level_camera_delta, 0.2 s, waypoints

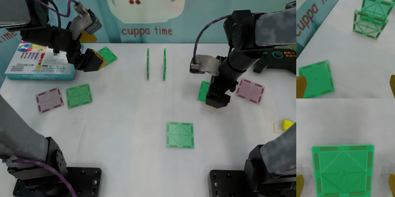R 186 518 363, -19 97 13, 33 -6 94, 92. L -155 435 445, 70 65 31, 40 0 -92, 93. Camera 548, -2 85 53, 100 2 0

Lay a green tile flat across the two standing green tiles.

R501513498494500500501 L500500500500500500501
